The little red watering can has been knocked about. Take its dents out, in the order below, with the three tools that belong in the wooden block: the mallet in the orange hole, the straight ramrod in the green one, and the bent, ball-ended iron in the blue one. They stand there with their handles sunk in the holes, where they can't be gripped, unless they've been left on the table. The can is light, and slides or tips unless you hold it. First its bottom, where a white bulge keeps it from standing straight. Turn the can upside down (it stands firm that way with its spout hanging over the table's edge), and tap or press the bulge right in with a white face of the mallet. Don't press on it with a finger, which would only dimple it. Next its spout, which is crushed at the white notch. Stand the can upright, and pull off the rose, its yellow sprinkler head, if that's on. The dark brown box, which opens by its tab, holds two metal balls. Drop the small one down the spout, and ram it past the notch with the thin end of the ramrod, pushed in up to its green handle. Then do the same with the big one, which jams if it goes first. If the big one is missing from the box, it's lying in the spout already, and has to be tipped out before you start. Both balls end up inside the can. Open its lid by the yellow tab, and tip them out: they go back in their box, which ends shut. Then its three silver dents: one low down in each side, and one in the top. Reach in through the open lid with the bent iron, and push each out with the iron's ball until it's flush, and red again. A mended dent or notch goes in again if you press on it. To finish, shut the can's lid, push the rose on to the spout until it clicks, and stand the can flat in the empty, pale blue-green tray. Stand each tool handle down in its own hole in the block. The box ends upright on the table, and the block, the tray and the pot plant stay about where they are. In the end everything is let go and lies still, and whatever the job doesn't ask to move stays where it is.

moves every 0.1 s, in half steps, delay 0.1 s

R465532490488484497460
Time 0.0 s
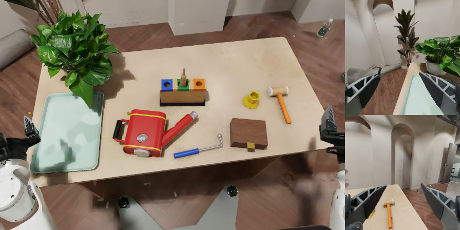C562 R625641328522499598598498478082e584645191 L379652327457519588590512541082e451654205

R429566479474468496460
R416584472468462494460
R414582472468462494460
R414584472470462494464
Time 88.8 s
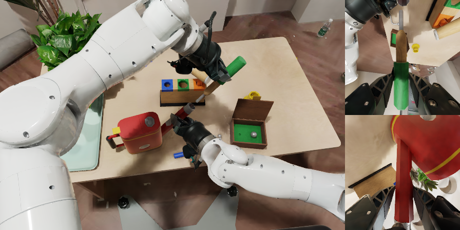C562 R505673345448532579427436478045e609633265 L540626350569572501485512598030e445582289

R494494500 L401460477
R527484458496502506500 L408466468
R560474418491504509500 L410470464
R575500421475512520500 L447484476
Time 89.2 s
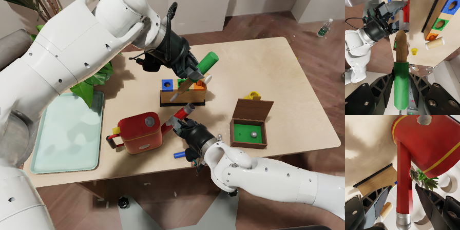C562 R509671340448533579428433480057e613632262 L520618345570572502485512598030e430579282

R572526445462520532500 L482496493
R567532460460524535500 L500504496
R565534464460524535500
R564530470462526534500 Le502488500
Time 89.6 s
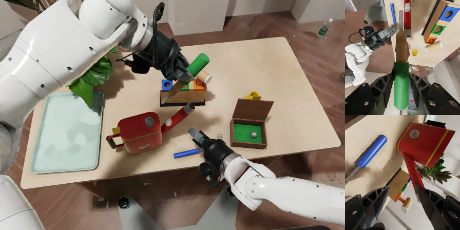C562 R522676328450542576445417510057e624625251 L516617343569572502485512598030e425578278

R566530472462528532500 Le502488500
R562526476462528532500
R564524478462530532500
R561518482464532532500e522470463
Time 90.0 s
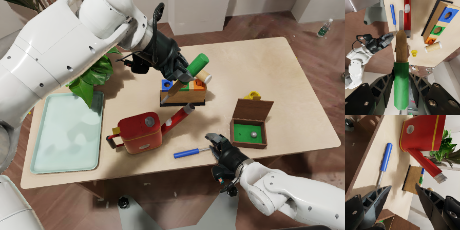C562 R535682323454552572473415544057e629619244 L516617343569572502485512598030e425577278

R561518484464532530500e520468467
R559518486464534530500
R561514490464536530500
R558510496466536528500
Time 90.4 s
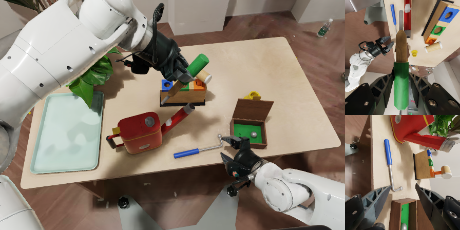C562 R547686320458561567507429570057e633613239 L516617343569572502485512598030e425577278

R560508500466536526500
R558506502466538526500
R562504506468540524500
R559500510470542522500
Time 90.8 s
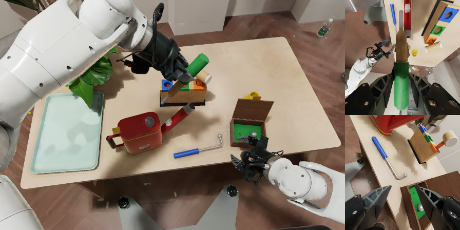C562 R560688319462571560545458579057e636604238 L516617343569572502485512598030e425576278

R561500514470542522500
R559496518470542522500
R563494522471544520500
R561490524473546518500 Le502488500
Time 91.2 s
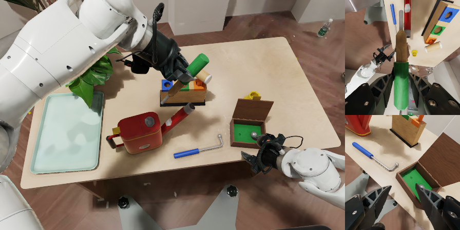C562 R570689320466577554571483568057e638598238 L516617343569572502485512598030e425576278

R560488528473546518500 Le504488500
R535490520485526509500
R513492515500506500500
R500498504
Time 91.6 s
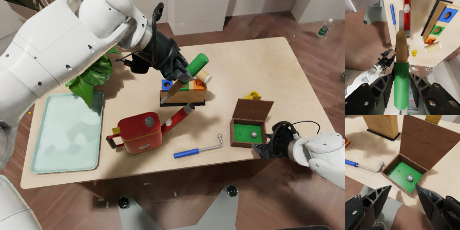C562 R579688324471582549587500550057e638595239 L516617343569572502484512598030e425575278

hold
hold
hold
hold
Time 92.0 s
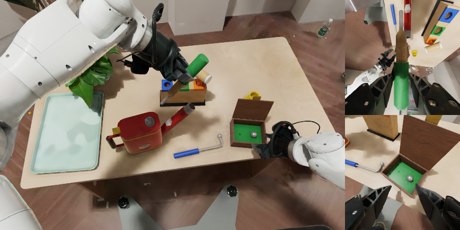C562 R579688324471582549587500550057e638596239 L516617343569572502484512598030e425575278

hold
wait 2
R503492514487486485478
R506484526474472470478
R497478552474468474488
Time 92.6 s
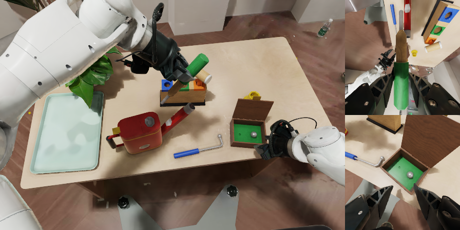C562 R581688324476589539582497558043e637599241 L516617343569572502484512598030e425575278

R492488556474466476500
R492508556471466478500
R512522555466458470500e447426661
R523510552474468472500e453438627
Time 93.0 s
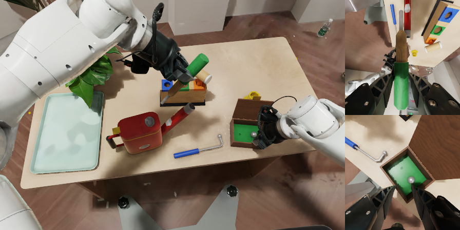C562 R578691328481597517568500573037e631607254 L516617343569572502484512598030e425575278

R529494546485478477500e466448588
R526482538497490486500e483466543
R509486521
hold
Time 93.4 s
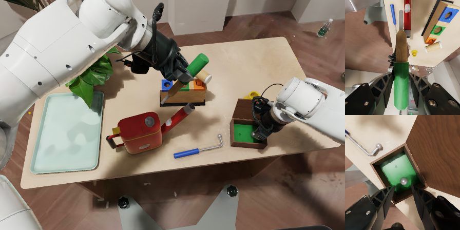C562 R581691335490599507559500581037e626601268 L516617343569572502484512598030e425575278

hold
hold
R500514502
R500528506
R498534502
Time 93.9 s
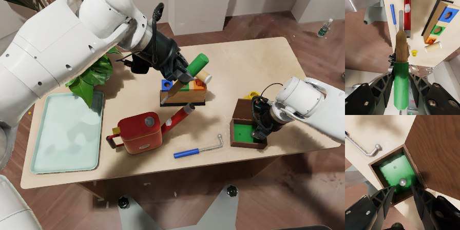C562 R581692335490599507559500581037e626601269 L516617343569572502484512598030e425575278

R498530498
R498524498
R498514498
R498512498e497490508
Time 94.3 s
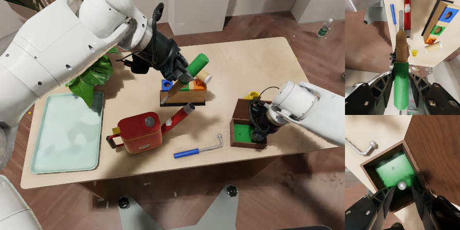C562 R581697336490599507559500581037e624603270 L516617343569572502484512598030e425575278

R498514500e495490510
R502512504
R498512504
R498514500
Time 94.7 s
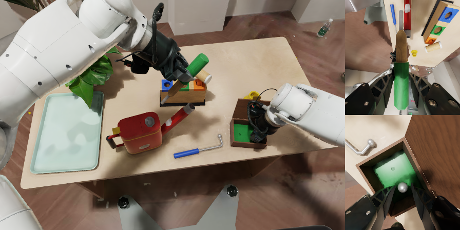C562 R580700336490599507559500581037e623602272 L516617343569572502484512598030e425575278

R500510496
R500504496
hold
hold
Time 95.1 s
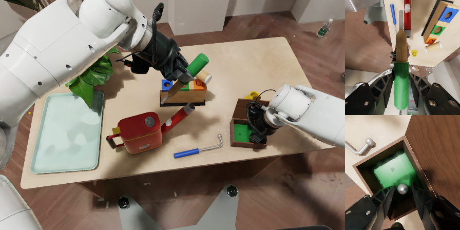C562 R580701336490599507559500581037e623603272 L516617343569572502484512598030e425575278

R500502498500500500464
R500502498500500500464
R500502498500500500478
R500500500500500500479
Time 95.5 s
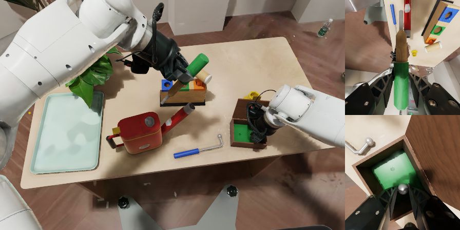C562 R580701336490599507559500581023e623602271 L516617343569572502484512598030e425575278

R500500500500500500479
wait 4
R502468498
R504436498
R480424495499498508490
R455430487497494516490
R423432483492488526490
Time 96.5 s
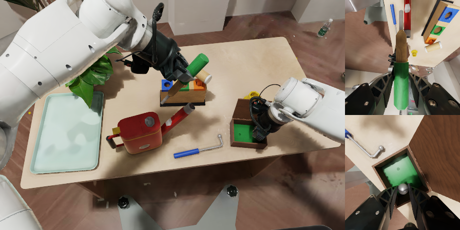C562 R577691333486599504557504582023e625599270 L516617343569572502484512598030e425575278

R401428485490486533490
R401412505492486534490
R412402522492486532490
R419396541494488530490
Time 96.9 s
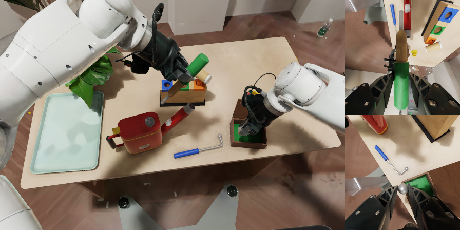C562 R559675330464593493546524586023e624595273 L516617343569572502484512598030e425575278

R419400549496488528490
R406414552496490526490e446472559
R396428553496492524490e434478564
R387456549497490520490
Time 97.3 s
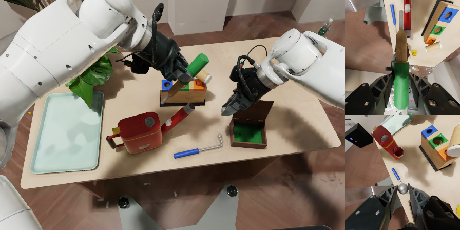C562 R541657339446583486533537587023e615591282 L516617343569572502484512598030e425575278

R375476544497492520490
R420492523497494512490
R474498506
hold
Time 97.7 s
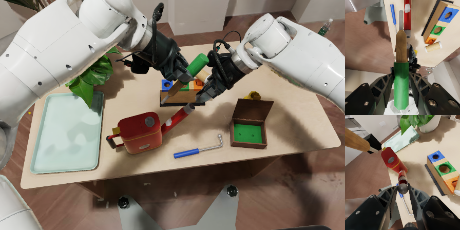C562 R522652345438577481525541588023e603592292 L516617343569572502484512598030e425575278

hold
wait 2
R492510495
R487516491
R483518487496500500490
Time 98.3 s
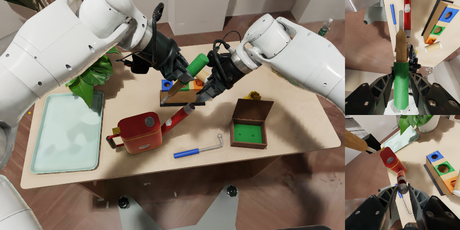C562 R522654345439577482525541588023e602592292 L516617343569572502484512598030e425575278

R485514489
R492508495
R494506496
R490508495e496490502
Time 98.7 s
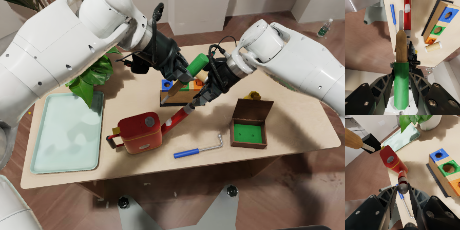C562 R520656344439577481525542587023e601593292 L516617343569572502484512598030e425575278

R488510493e496488504
R492510495
R492506497
R494504498
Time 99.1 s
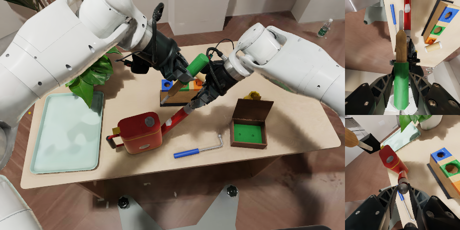C562 R518658343439577481525542587023e601593293 L516617343569572502484512598030e425575278

hold
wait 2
R500500500500500500515
R500500500500500500515
R500500500500500500512
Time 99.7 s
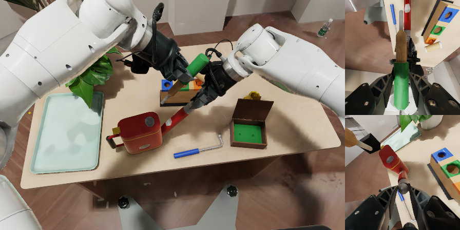C562 R518658343439577480525542587029e601593293 L516617343569572502484512598030e425575278

hold
hold
hold
hold
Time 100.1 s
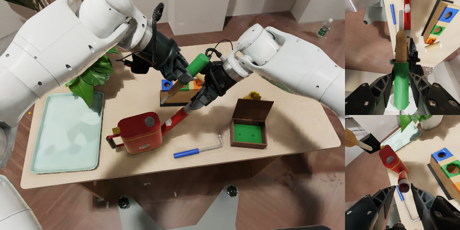C562 R518658343439577480525542587035e601592293 L516617343569572502484512598030e425575278

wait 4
R528464508510496503500
R557428516520492505500
R555434518538486509500
R538458509551480509500
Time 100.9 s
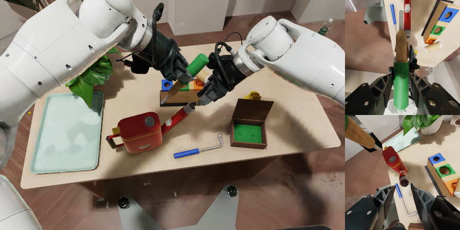C562 R524650345437577485519533592035e606589289 L516617343569572502484512598030e425575278

R521480491554476508500
R515488487554478508500
R507500480552478505500 L509502515
R506508476552478501500 L518504527
